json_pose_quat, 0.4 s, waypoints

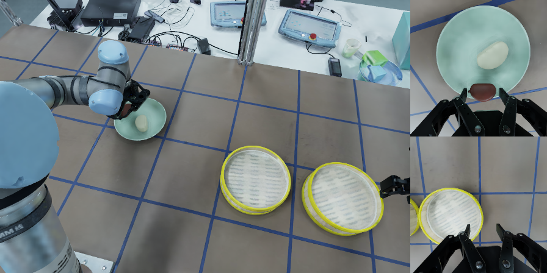R 459 -491 124, 0 0 -100, 1 -100 0, 70. L 617 411 36, 5 20 -98, -97 24 0, 81. Camera 154 -10 785, 49 11 -87, 23 -97 1
{"right": {"position": [0.459, -0.491, 0.124], "rotation": [0.002, 1.000, 0.003, 0.000], "gripper": 0.070}, "left": {"position": [0.617, 0.411, 0.036], "rotation": [0.084, -0.612, 0.784, 0.064], "gripper": 0.081}}

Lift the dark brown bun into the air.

{"left": {"position": [0.617, 0.412, 0.033], "rotation": [0.081, -0.613, 0.784, 0.066], "gripper": 0.060}}
